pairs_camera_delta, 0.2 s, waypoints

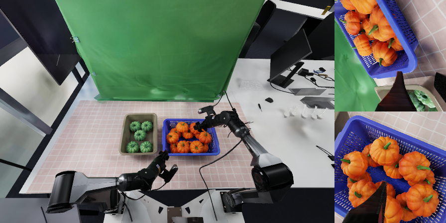R 209 80 797, -32 25 91, 88 -28 38, 97. L -20 248 719, 27 -7 96, -51 83 21, 48. Camera 852, 3 -62 -78

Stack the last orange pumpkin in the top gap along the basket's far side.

R: position x=+1 y=+1 z=-3 rotation rx=-0.9 ry=+0.5 rz=-0.1 grip=+1 | L: position x=-14 y=-5 z=-22 rotation rx=-3.9 ry=-1.7 rz=-3.6 grip=+40
